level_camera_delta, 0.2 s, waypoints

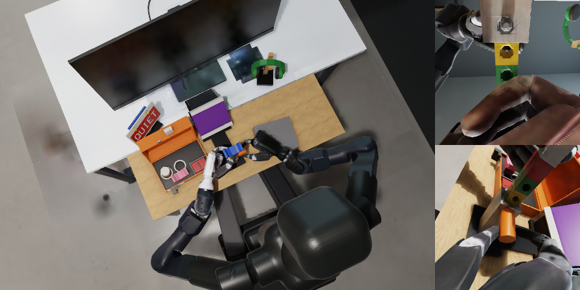R 94 1364 244, -88 43 -17, -40 -50 77, 20, tips 16 96 170, 16 134 184, 0 92 117, -19 97 120, -36 104 117. L 53 1277 224, 88 -12 45, -45 0 89, 18, tips -3 97 162, -2 137 174, 10 97 113, 24 100 112, 41 104 109. Camera 1456, 0 98 20, 100 0 0

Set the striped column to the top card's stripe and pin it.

R506499503499500500480i500500500m500500500 L500500500501500501482i500500500l500500500
